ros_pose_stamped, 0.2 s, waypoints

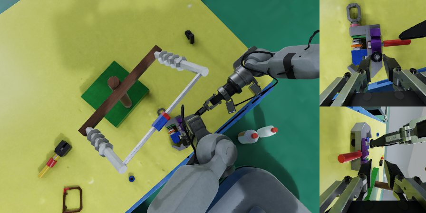R 475 -93 80, 8 96 -26, 2 26 97, 25. L 451 -36 64, 25 -6 -97, -26 -97 -1, 22. Camera 463 91 957, 14 -13 -98, -67 -74 0
right_pose: {position: {x: 0.4752, y: -0.0932, z: 0.0799}, orientation: {x: 0.031, y: 0.793, z: 0.608, w: 0.028}}
right_gripper: {position: 0.0254}
left_pose: {position: {x: 0.4514, y: -0.0361, z: 0.0636}, orientation: {x: 0.983, y: -0.131, z: 0.131, w: 0.014}}
left_gripper: {position: 0.0215}

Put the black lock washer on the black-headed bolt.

right_pose: {position: {x: 0.4753, y: -0.0933, z: 0.0799}, orientation: {x: 0.031, y: 0.793, z: 0.608, w: 0.026}}
right_gripper: {position: 0.0257}
left_pose: {position: {x: 0.4512, y: -0.0368, z: 0.0532}, orientation: {x: 0.983, y: -0.132, z: 0.131, w: 0.016}}
left_gripper: {position: 0.0000}
